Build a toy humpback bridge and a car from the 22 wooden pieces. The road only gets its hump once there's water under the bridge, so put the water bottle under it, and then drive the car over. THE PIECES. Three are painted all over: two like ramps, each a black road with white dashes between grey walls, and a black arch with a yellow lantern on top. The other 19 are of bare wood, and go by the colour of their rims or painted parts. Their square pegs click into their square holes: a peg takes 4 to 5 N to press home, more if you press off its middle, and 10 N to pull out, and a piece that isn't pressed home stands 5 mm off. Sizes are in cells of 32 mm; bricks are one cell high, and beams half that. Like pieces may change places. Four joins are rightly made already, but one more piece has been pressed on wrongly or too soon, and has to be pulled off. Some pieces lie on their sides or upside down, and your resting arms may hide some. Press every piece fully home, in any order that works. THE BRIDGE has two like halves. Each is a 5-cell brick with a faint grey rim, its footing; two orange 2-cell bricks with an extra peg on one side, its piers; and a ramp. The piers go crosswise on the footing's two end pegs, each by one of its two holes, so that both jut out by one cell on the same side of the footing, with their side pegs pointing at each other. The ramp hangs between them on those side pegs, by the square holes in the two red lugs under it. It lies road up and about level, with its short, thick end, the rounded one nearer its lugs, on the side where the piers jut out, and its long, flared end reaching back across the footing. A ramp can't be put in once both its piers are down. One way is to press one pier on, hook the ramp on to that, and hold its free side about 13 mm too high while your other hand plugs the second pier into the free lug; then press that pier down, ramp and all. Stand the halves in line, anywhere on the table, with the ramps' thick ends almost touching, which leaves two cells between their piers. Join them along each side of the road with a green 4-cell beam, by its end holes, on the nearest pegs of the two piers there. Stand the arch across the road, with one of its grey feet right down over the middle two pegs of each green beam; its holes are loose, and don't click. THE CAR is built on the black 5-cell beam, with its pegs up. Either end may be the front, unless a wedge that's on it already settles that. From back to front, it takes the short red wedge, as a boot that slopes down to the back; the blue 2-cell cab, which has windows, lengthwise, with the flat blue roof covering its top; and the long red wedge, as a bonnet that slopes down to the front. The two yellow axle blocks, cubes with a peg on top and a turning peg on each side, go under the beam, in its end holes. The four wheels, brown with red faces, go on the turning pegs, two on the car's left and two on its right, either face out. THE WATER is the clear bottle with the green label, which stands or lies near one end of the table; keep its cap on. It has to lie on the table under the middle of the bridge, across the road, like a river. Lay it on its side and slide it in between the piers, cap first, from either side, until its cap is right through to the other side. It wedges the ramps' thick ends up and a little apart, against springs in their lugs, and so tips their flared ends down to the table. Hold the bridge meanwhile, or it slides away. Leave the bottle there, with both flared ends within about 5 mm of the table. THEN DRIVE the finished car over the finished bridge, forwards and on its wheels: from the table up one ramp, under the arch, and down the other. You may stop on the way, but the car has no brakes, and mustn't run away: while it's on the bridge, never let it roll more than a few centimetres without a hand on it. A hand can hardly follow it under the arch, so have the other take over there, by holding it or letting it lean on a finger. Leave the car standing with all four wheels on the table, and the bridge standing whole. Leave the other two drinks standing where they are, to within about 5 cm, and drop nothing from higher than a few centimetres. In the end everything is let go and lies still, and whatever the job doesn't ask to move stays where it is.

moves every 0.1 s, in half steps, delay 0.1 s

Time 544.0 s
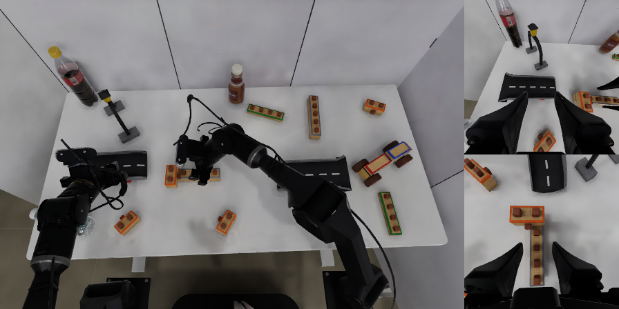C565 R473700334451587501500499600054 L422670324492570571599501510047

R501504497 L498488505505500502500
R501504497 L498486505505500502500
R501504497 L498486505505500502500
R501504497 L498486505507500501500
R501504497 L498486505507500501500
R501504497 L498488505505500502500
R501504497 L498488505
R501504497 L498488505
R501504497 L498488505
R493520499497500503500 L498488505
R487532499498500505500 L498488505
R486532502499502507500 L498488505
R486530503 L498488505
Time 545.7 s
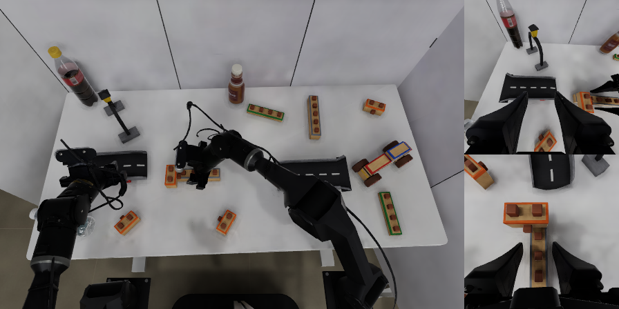C565 R470707333448586498500502600054 L421670324491570571599502510047

R493512505 L500490504
R491514504 L500490504
R491516504 L500490504
R491514504 L500490504
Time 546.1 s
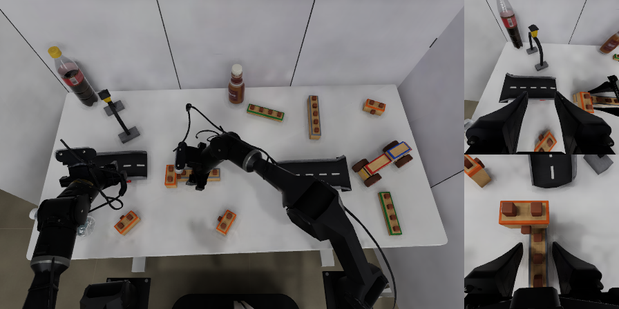C565 R469709333448586498500502600054 L421670325491570571599502510047

R493508505 L500490504
R495502504 L500492504
R498498505 L499494503
R498498505 L501496502
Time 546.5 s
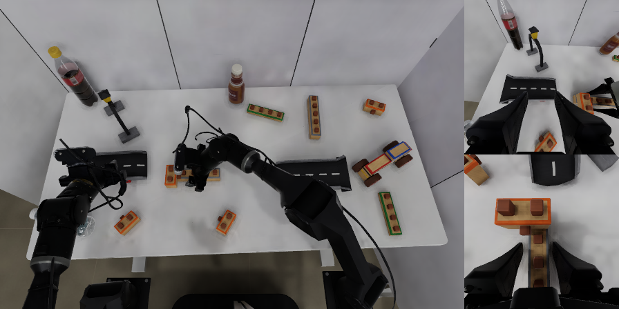C565 R469711333449586498500502600054 L421669325491569572599502510047

R498498505
R498496505
R498496505
R498498505
R498496505
R498496505
R498498505
R498496505
R498496505
R498496505503500501466
R498496505503500501466
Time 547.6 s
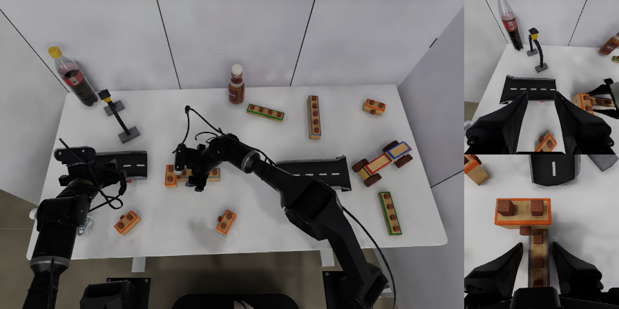C565 R469711333448586498500502600047 L421669325491568572599502510047

R498496505503502501480
R498496505503502501488
R498498505503502501488
R498496505503502501488
R498496505
R498496505
R498498505
R498498505
R498498505
R498498505
R498498505
R498496505
